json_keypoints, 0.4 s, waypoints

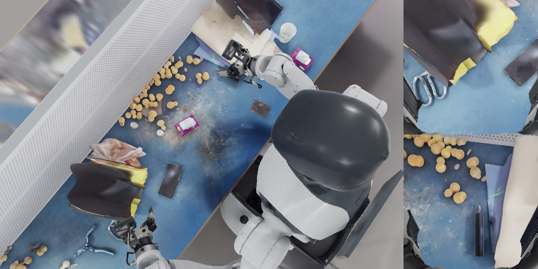R 461 -231 196, 81 15 -57, 17 -98 -2, 121. L 352 456 217, 75 -30 -58, -38 -92 -2, 121. Camera 231 215 1411, 9 -12 -99, -79 -62 0
{"right": {"points": [363.8, -249.2, 264.7, 448.5, -161.4, 197.9, 472.9, -299.9, 194.8]}, "left": {"points": [261.5, 491.5, 287.5, 325.3, 390.8, 215.9, 378.8, 520.8, 218.7]}}

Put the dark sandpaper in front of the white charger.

{"right": {"points": [342.6, -243.6, 269.4, 423.1, -165.4, 194.5, 445.3, -286.8, 193.4]}}
